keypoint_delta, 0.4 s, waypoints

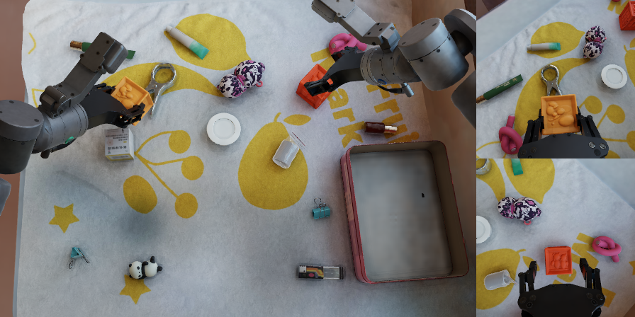R 173 748 359, -36 88 33, 67 0 74, 72. L -174 738 297, 38 77 52, 80 1 -59, 46. Camera 846, 2 97 25, 100 -2 0

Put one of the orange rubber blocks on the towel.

R500499500 L513512515489500514497501498
